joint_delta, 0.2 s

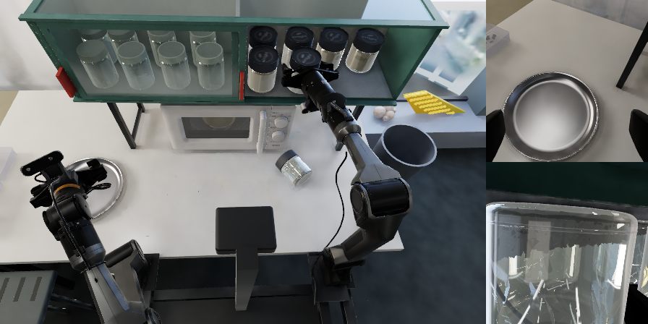R joints 7 91 -76 73 3 106, 502 -199 355, 96 20 -19, -21 98 0, 98. L joints 38 31 -44 0 50 0, 165 406 289, 71 45 -55, 55 -84 1, 98. Camera -197 -5 918, 54 -3 -84, -1 -100 2

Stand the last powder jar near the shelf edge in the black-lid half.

R499476523494502506501 L500500500500500500501
